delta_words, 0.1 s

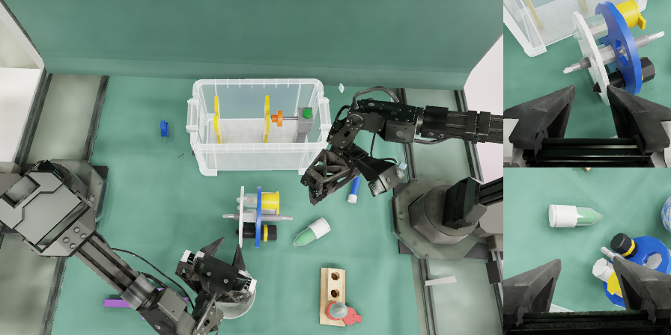R 163 764 269, -13 91 -39, -75 -35 -56, 54. L -37 796 166, 28 43 86, 92 14 -37, 30. Camera 924, 1 92 40, 100 -1 0

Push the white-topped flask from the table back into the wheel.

R right 34 down 10 near 2 tipnear 12 cw 21 tipright 3 open 1 L right 15 down 18 near 31 ccw 15 tipright 6 close 2
